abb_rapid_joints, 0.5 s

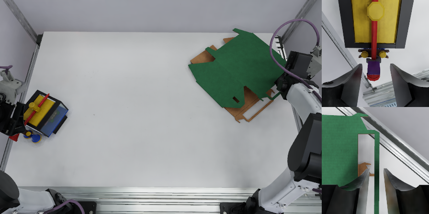R joints -15 108 73 -11 25 25, 443 -486 103, 49 -58 -65, -77 -64 -1, 26. L joints 37 91 76 -65 20 59, 257 470 141, 34 -17 -92, -41 -91 2, 44. Camera 1 -7 860, 42 0 -91, 1 -100 0
T_ROB_R: MoveAbsJ [-15.1,108.3,73.1,-10.7,25.5,25.0], vmax, fine, tool0;
T_ROB_R: g_MoveTo 26.3;
T_ROB_L: MoveAbsJ [37.0,90.6,76.1,-64.5,20.2,59.2], vmax, fine, tool0;
T_ROB_L: g_MoveTo 43.7;

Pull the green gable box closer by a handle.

T_ROB_R: MoveAbsJ [-14.9,110.3,72.7,-10.0,25.5,25.1], vmax, fine, tool0;
T_ROB_R: g_MoveTo 27.0;
T_ROB_L: g_MoveTo 44.2;
